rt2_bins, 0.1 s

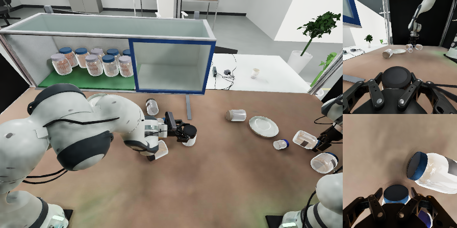R 418 -838 31, 4 14 -99, -76 65 6, 88. L 454 -95 92, 22 -94 -26, -97 -23 1, 87. Camera -144 34 822, 71 -1 -71, 2 -100 3

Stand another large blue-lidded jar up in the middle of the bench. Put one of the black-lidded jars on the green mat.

0 128 128 128 128 128 128 8 128 128 128 128 128 128 8
